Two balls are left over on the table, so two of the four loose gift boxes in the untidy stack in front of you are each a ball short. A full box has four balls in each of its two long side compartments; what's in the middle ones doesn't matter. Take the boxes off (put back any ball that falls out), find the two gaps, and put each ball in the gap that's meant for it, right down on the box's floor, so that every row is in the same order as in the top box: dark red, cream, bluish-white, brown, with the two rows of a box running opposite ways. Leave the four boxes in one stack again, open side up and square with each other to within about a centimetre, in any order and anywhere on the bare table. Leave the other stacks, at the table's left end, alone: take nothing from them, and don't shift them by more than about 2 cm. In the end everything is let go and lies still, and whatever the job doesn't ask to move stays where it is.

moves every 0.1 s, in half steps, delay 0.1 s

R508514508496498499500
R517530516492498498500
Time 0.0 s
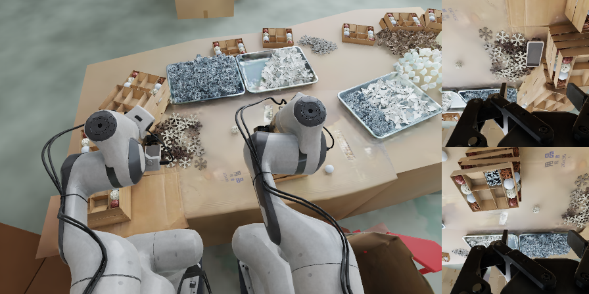C558 R546685381496588547401502489087e545641232 L435688372495589545400500490088e463641225

R530552529486496497488
R544566541480492496488
R549568548480492496490
R554570553479490493491
R555568557479490493491
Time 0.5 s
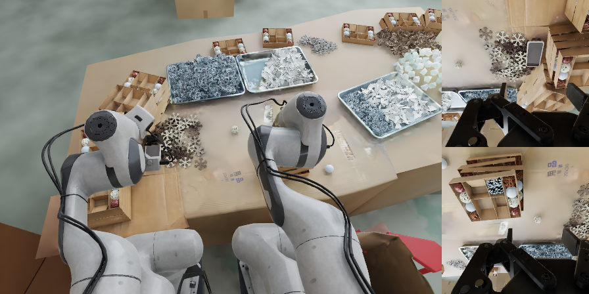C558 R550695384495592538401501487074e546634239 L435688372495589545400500490088e463641225

R557568558479490493492
R556570560479490493491
R558572560477490493491
R556572562477490493491
R556572562477490493489
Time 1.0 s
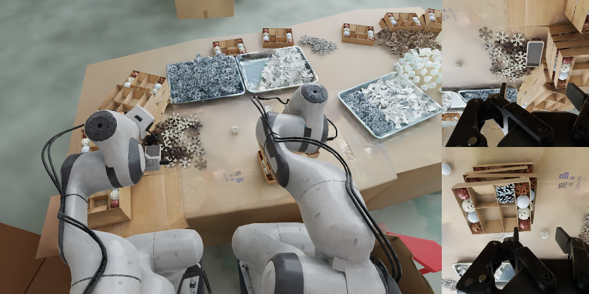C558 R559708391496597525402500482057e547622259 L435688372495589545400500490088e463641225

R556574564479488493491
R556574564479488493493
R553570559481490494492
R547562555483490494492
R540550550485492495492
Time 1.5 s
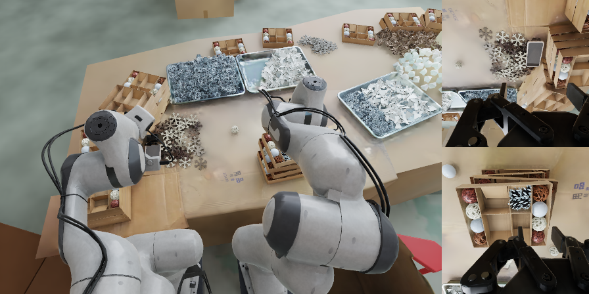C558 R567722399498599511402500478043e549616281 L435688372495589545400500490088e463641225

R533540544489492495500
R527530537490494498500
R519518527494494499500
R514512521496496501500
R510508519
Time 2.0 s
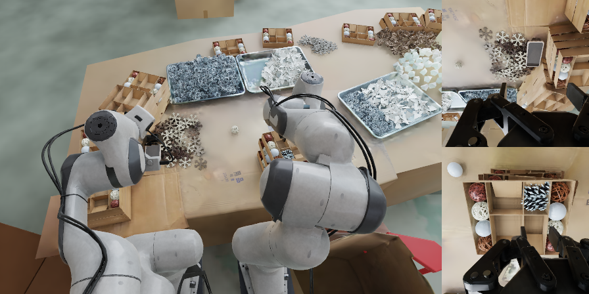C558 R572730405501600503403501475039e548615296 L435688372495589545400500490088e463641225

R511508517498496502500
R511510517
R509512516496496501500
R509512516495496503500
R507508514
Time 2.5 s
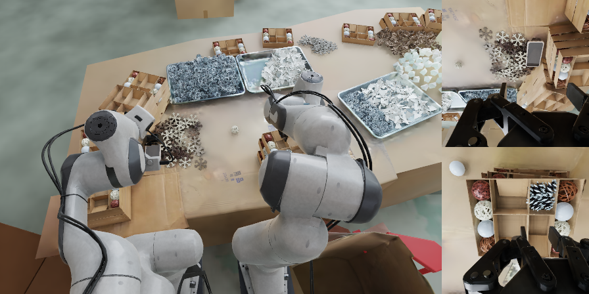C558 R574733406501600501403501474039e548615301 L435688372495589545400500490088e463641225

R504502511
R502498509
R499494506
R499494504
R500494502
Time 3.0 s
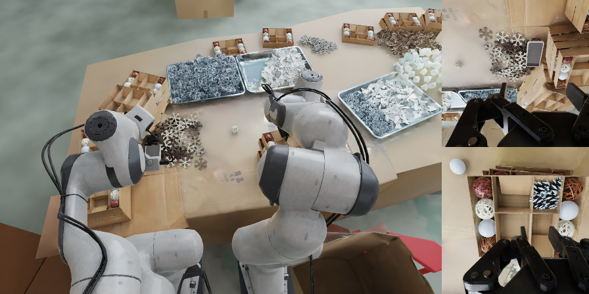C558 R575734408501600500404501473039e548616304 L435688372495589545400500490088e463641225

R500494502
hold
hold
hold
hold
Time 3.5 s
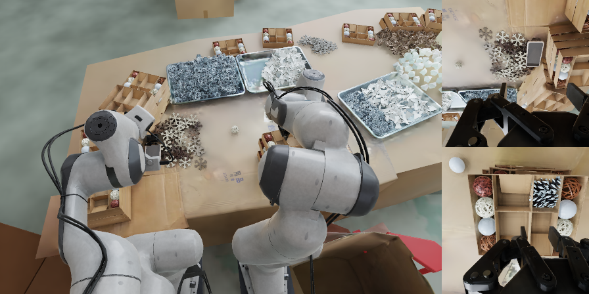C558 R575733408500600500404500473039e548616304 L435688372495589545400500490088e463641225

hold
R502516500
R502530502
R503550507
R504566511502502498500
R504572511
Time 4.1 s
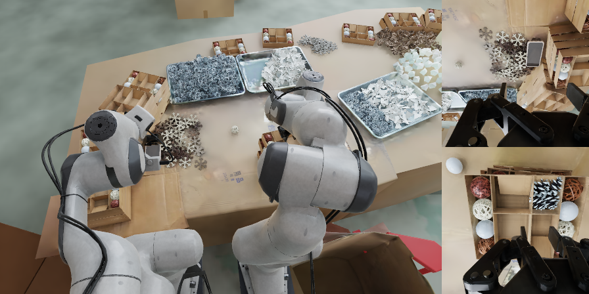C558 R575736408499600498404499473039e548616307 L435688372495589545400500490088e463641225

R503572507
R502564502
R500556500
R498538500
R498522498
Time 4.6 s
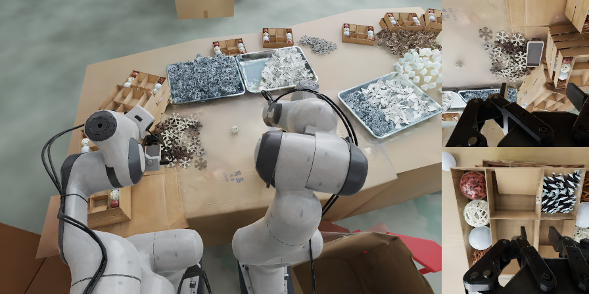C558 R576748409500600497404499474039e547618315 L435688372495589545400500490088e463641225

R498510498
R497504497
R497502497506500499460
R497504497506500499460
R497504495504500499463
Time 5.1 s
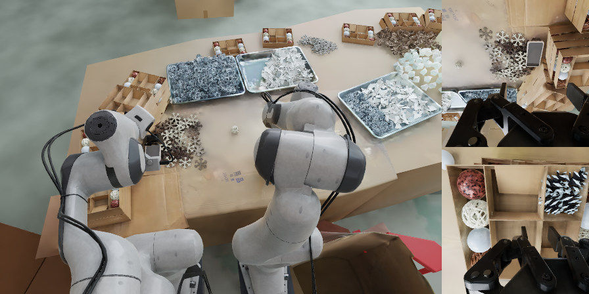C558 R576750410500600498404500473032e547619316 L435688372495589545400500490088e463641225

R495502493502500500473
R495498495502500500483
R497494497502500500493
R498478498
R498460500
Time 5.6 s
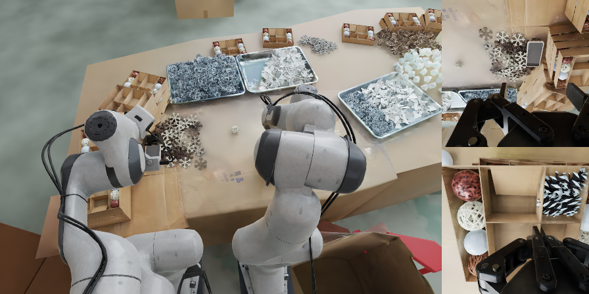C558 R576751409500600500404500473002e547618315 L435688372495589545400500490088e463641225

R500446500
R501438496
R501450494
R505466495
R507482495495500497498
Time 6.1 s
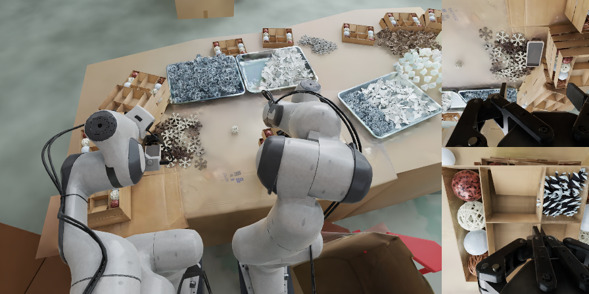C558 R574743410499600502404499473002e548617310 L435688372495589545400500490088e463641225

R509492496493502496498
R511496496493502496498
R511496498493502496498
R510494500495502495498
R509494504
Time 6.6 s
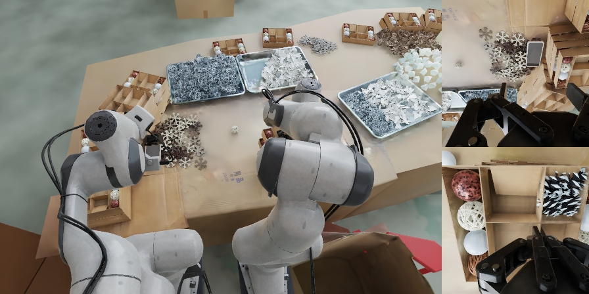C558 R574742408499600501404499473002e548617309 L435688372495589545400500490088e463641225

R507496506
R503500505
R501502504
R502504502
R502506502
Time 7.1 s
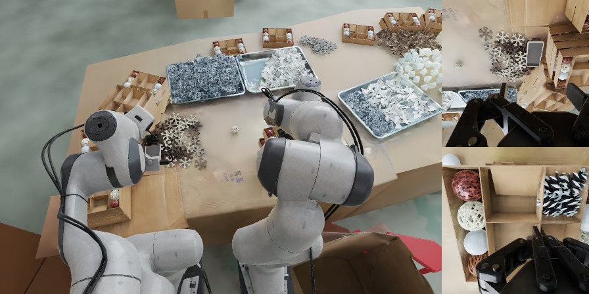C558 R575741409500600500404500474002e548617309 L435688372495589545400500490088e463641225

R502504502
hold
hold
hold
hold
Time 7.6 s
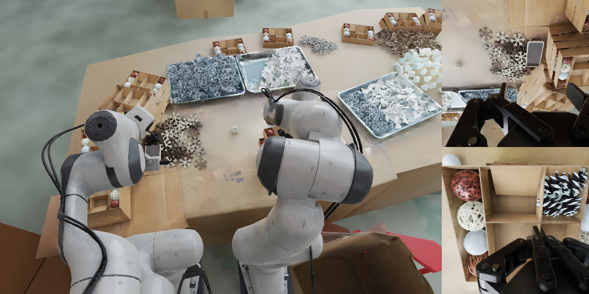C558 R576741409501600499403501474002e548617311 L435688372495589545400500490088e463641225

hold
R500500518
R500500539
R502500566
R501504586
R498506592
R499508598
R498510602
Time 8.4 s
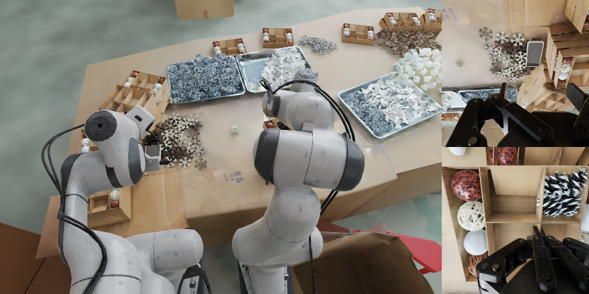C558 R576740420502600501403502474002e547619318 L435688372495589545400500490088e463641225

R499508604497498505498
R501508609499496506498
R502508611499496506498
R502508609499494504498
R502510609499494504498
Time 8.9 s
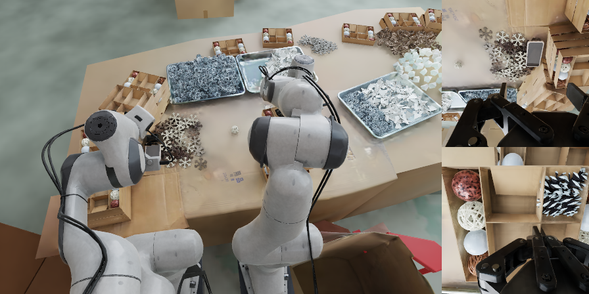C558 R577741438502600500403502475002e546626333 L435688372495589545400500490088e463641225

R502512611499494506498
R500514611499496506498
R501532605499496506498
R501550598499494506498
R501562590499494506498
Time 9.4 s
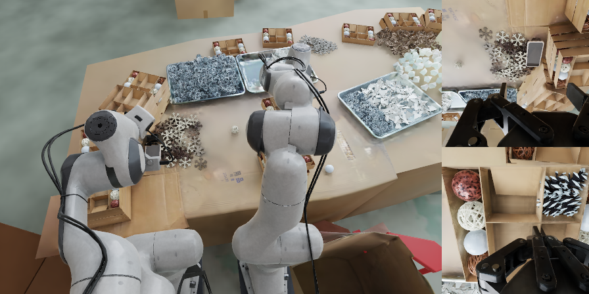C558 R577743455502600500403502475002e546636347 L435688372495589545400500490088e463641225

R499580571501494506498
R499592553501494504498
R496596538501494504498
R495598530503494505498
R495590523505496505498
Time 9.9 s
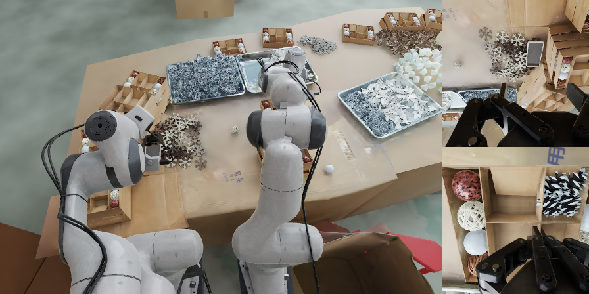C558 R578758464502600498403502474002e547648358 L435688372495589545400500490088e463641225

R496580520505496505498
R496562518505496505498
R495550515505494505498
R495540515505494505498
R493532513505494505498
